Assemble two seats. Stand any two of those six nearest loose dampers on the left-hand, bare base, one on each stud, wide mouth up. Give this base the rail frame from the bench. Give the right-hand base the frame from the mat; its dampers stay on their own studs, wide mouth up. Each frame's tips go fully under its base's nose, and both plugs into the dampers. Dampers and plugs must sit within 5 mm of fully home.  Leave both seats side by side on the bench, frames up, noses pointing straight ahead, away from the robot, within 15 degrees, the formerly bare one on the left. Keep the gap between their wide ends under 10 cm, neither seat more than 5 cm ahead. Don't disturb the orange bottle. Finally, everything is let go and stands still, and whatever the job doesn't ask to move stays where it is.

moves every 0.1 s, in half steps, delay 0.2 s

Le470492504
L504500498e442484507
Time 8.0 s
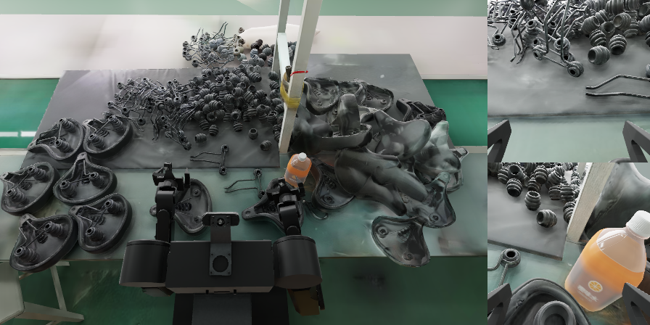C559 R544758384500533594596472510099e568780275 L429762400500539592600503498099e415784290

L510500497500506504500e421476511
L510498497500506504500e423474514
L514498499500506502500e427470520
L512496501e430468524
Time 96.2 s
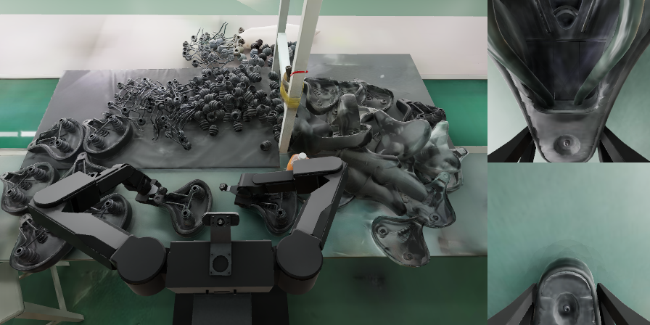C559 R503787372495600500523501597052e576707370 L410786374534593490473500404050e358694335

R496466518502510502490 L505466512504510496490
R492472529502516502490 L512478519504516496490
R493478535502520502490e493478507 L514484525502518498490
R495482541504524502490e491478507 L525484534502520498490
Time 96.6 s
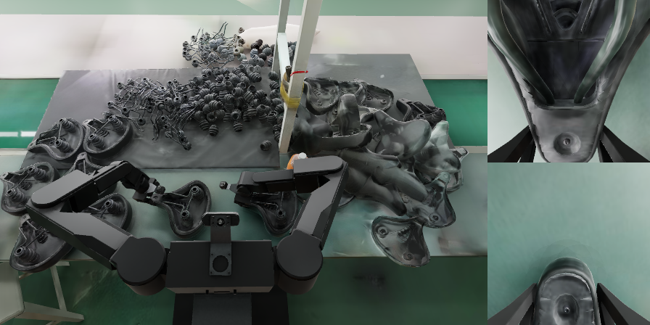C559 R502785373495600499527502596052e577706370 L409783373533594487469498405050e358692335

R497484542504524500490 L527486538502522498490
R493486541502524500490 L529486538502526496490
R489486541502526502490 L533488537502528496490
R491486543502528502490 L537486535502528496490
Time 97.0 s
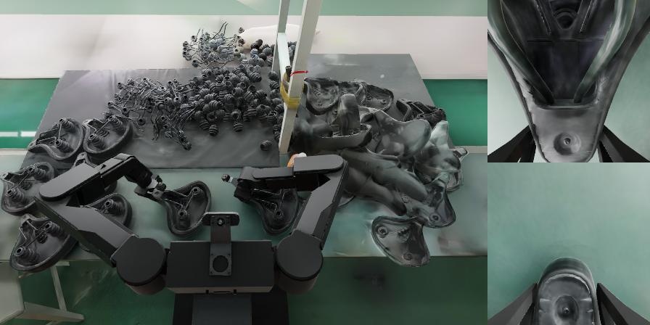C559 R504784379496600500543502590052e576704370 L410783379530594483456498410050e362692341

R493488541502530502490 L537488535502528498490
R497488542502532502490 L541486535502530498490
R497488540500532502490 L539490533500532498490
R501492538500534502490 L539490533500532498490
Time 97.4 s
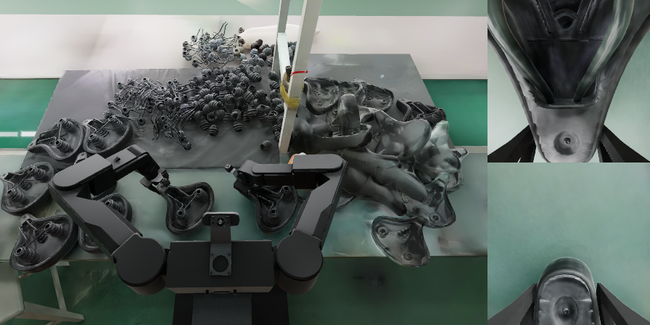C559 R505783386497600502560500580052e576704370 L416782385527594478439499421050e370692350

R503492538500534502490 L537492531500530500490
R505490534500534504490e494496502 L537492531502530500490
R507490534500534504490e496494502 L539492529502532502490
R512490529502532502490 L536492527500532502490
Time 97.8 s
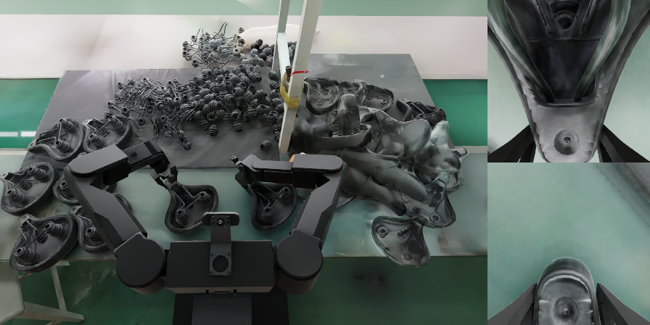C559 R508783393497600503577500564052e576706370 L423782391523593471423500437050e380689359

R512490529502534502490 L538492527500532502490
R516488527500534502490 L538492523502530502490e540502523
R520492522500536502490 L538490523504530502490e534508519
R524492518500534502490 L545494516502526496490
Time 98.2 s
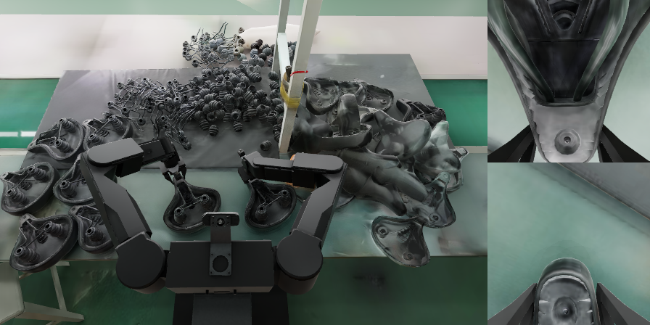C559 R511783398498600504589500545051e577706370 L431781395514593466410498457050e391687367

R521492516500532502490 L549496512500528496490
R527492514500532502490 L551496508500528498490
R527492512500532502490 L543496505498526500490
R527492508500530502490 L538494503500526500490e525510512
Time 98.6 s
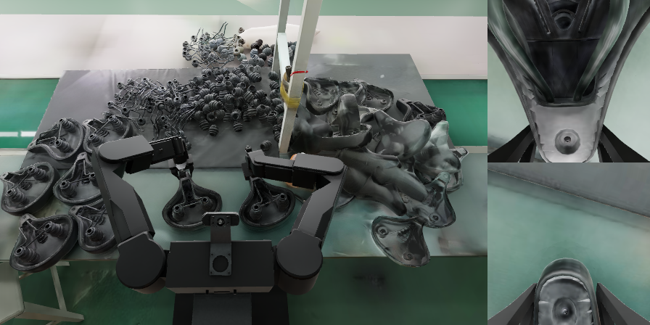C559 R514783400499600505597500525051e578708369 L438781399508594466403499475050e398687370

R525492506500528502490 L532494503500524502490e517514509
R520496504500524502490 L538500501500518496490
R518498503500520504490 L538506495500518496490
R510498501498514504490 L530504494500512496490
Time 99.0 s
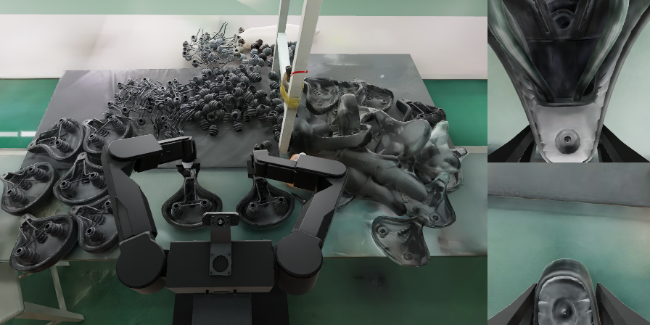C559 R519783401500600505600500506051e580710367 L444781400500594465400497492050e404688373

R510500499498512502490 L523508492498510498490
R508502499498512500490 L519512492498510498490
R508504499498512502490 L523514490498510498490e508522505
R504506500500508502490 L513516491498506498490e502526502
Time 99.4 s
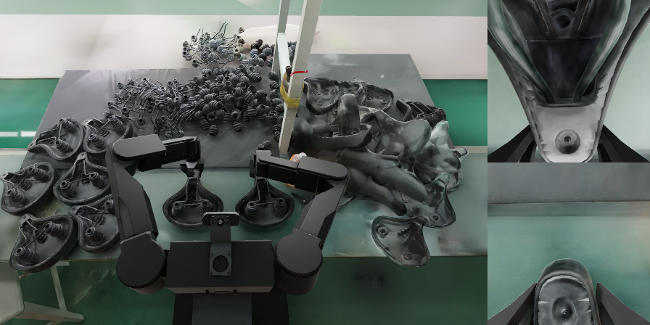C559 R522783401500600506600501498051e581712366 L448782401499594466400498499050e407689374

R504508500 L509518491
R504508500 L505516492
R502508498 L507514491
R502504498 L507508491
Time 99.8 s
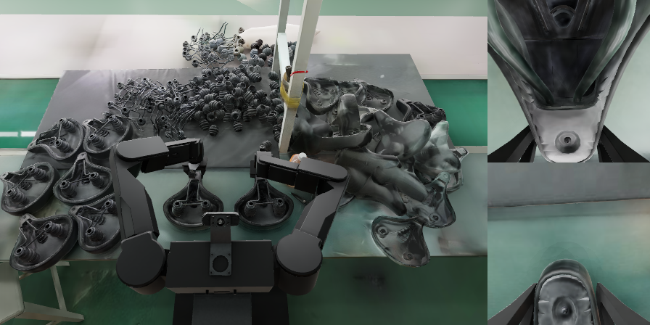C559 R522785402499600506600501495051e581714365 L449784401497594466400498502050e408692375

L509504491
L509502491
L509502491
L509502491
L509502491
L507502491
L506500496
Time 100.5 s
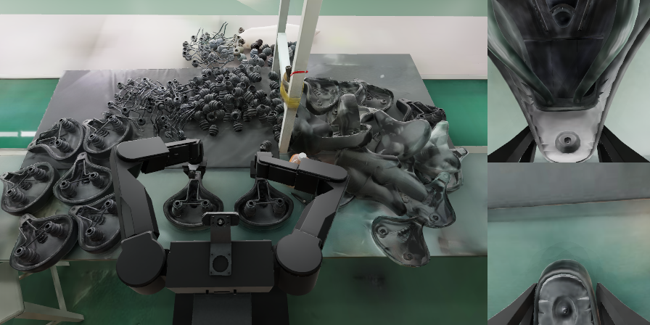C559 R522786402499600506600501494051e581715365 L449786401497594465400498502050e408693375

L506498498
L506498498
L506498498
L506498498
L506498498
L506498498
L506498498
L504498498
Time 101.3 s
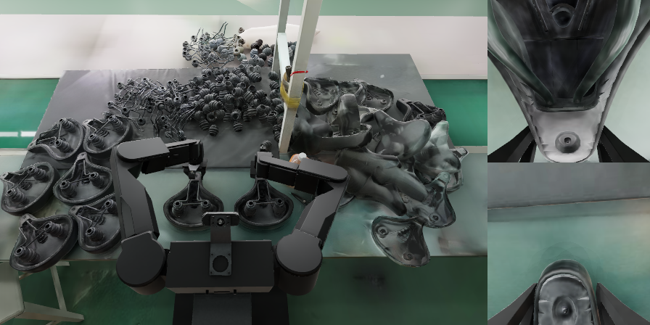C559 R522786402499600506600501494051e581715365 L449786400497594465400498502050e408694375

L504498498
L504498498
L504498498
L504498498
L504498500
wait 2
R500500502500500500530 L502498500500500500530
R500498502500500500530 L502498500500500500530
R500500500500500500524 L502498500500500500524
R502502500500500498506 L498500500500500502506
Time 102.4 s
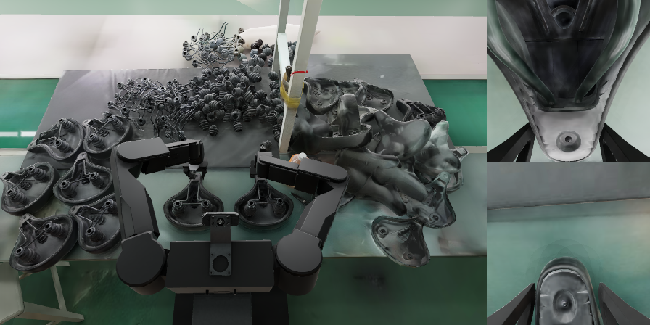C559 R522786402499600506600502494065e582715365 L450786400498594465400498503064e408694375

L496500500
hold
R500504498 L494500500
R500504498 L494500500
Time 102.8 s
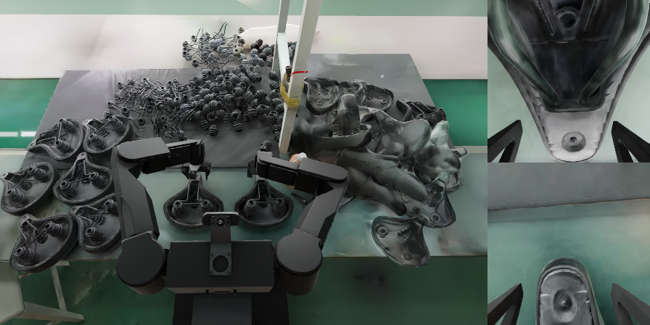C559 R522785402499600506600502493078e582714365 L450786400498594465400499503079e408693375

L494500500
R500462498 L494458502
R500420498 L494416502
R497384506 L495386508
R497378510506496501500 L489384511
R498388502 L486392505
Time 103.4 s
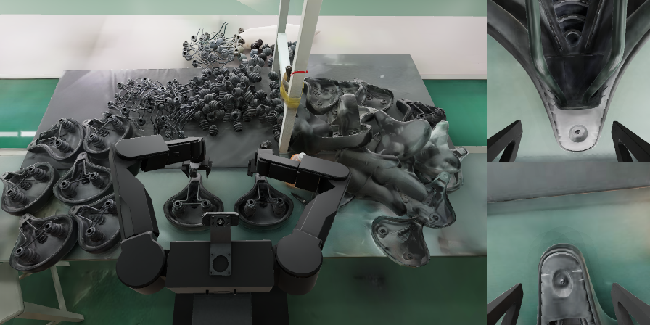C559 R523777401499600504600501491078e582709366 L452777399497593464400498504079e408688374

R500394498 L490392505
R502434500 L493430507
R502474502 L493472507e495470490
R503504494 L490502499e498492496
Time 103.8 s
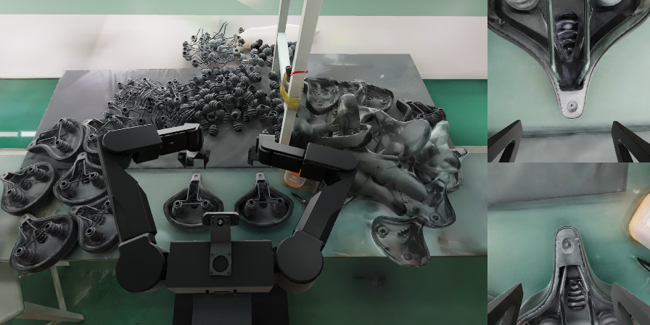C559 R522756402498600505600503492078e583695366 L451756399496593464400498505079e406674371

R501510490 L484502501
R501510490 L486498505
R501508492 L488498505
R501510492 L490500505
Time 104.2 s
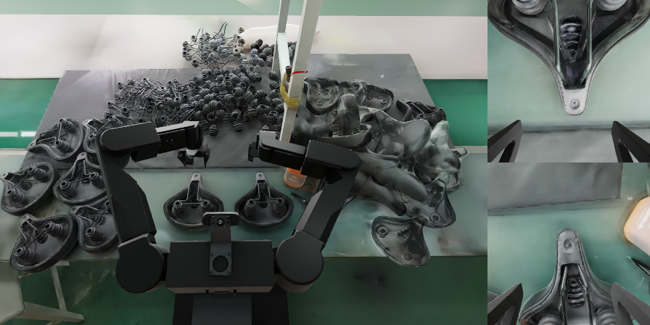C559 R522753403498600507600503492078e584691366 L452755399498593464400499504079e406671370

R501510492 L490500505
R501510492 L490500505
R501508492 L490500505
R501508492 L490500505
R501510492 L490500505
R501510492 L492498505
R501508492 L492498505
R501508492 L494498504
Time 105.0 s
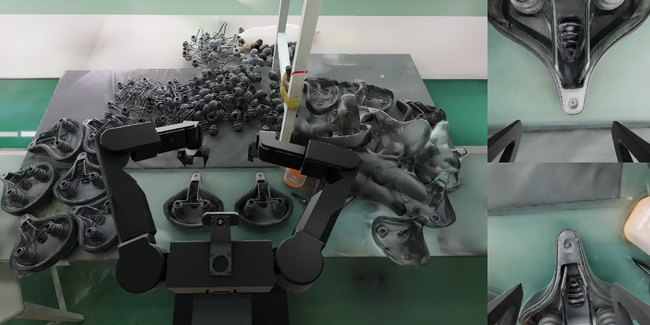C559 R522753403498600507600503492078e584691366 L451754399498593464400499504079e406671370

R501510492 L494500502
R501510492 L494500502
R501508492 L494500502
R501508492 L494500502
R501510492 L494500502
R501510492 L496500502
R501510492
R501508492
R501510492
R501508494
R501508494
R501506494
R501506494
R501506494
R502504496
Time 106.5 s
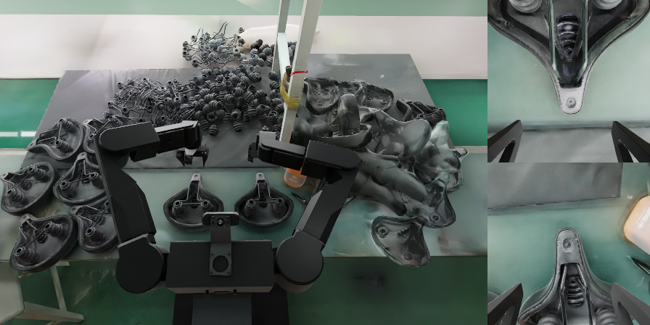C559 R522753403498600507600502492078e583692366 L451754399498593464400499503079e406671370

R502504496
R502504496
R502504496
R500504496
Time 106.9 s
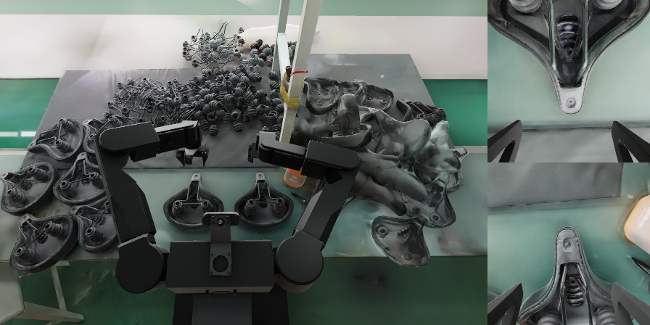C559 R522753402498600507600502492078e584692366 L451754399498593464400499503079e406671370

R502504496
R500504496
R502504496
R500504496
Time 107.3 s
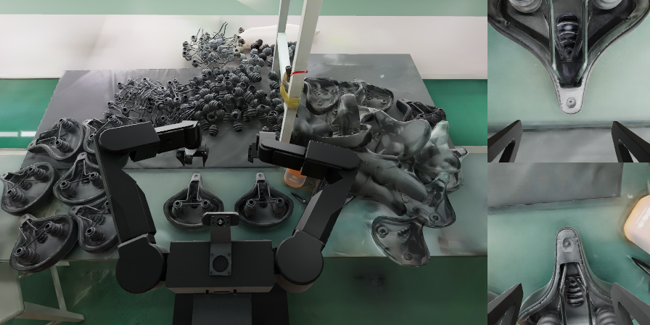C559 R522753402498600507600502492078e584692366 L451754399498593464400499503079e406671370

R500504498
R500504496
R502504496
R500504498
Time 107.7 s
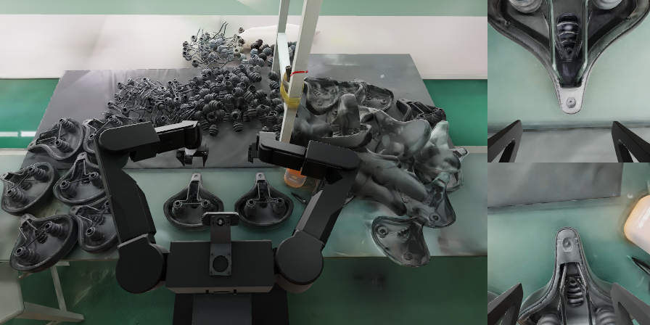C559 R522753402498600507600502492078e584692366 L451754399498593464400499503079e406671370

R500504496
done
